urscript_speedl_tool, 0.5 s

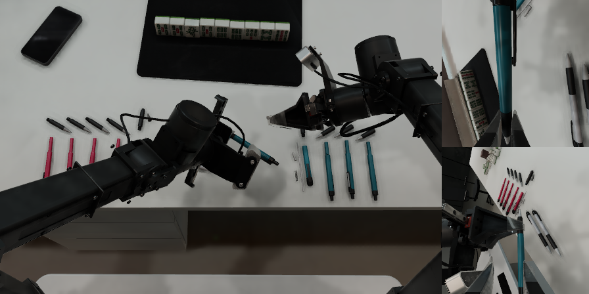R 104 687 326, -89 46 -2, 42 83 37, 29. L 12 741 324, 49 70 52, -36 71 -61, 10. Camera 850, 0 93 37, 100 0 0

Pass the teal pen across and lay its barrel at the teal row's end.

speedl(in_tool([-0.005, -0.012, 0.026, 0.02, -0.04, -0.02]), a=5) # right
rq_move(169) # right
speedl(in_tool([-0.014, -0.017, -0.013, 0.28, 0.03, 0.17]), a=5) # left
rq_move(255) # left
